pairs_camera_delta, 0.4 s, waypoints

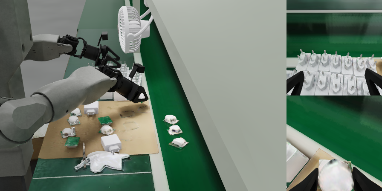R -7 3 1406, 62 33 71, 60 38 -70, 48. L -109 -144 1517, 92 30 23, 8 44 -89, 89. Camera 678, 0 -90 -44

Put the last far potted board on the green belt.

R: position x=+56 y=+10 z=-21 rotation rx=-1.0 ry=-15.8 rz=-9.2 grip=-6
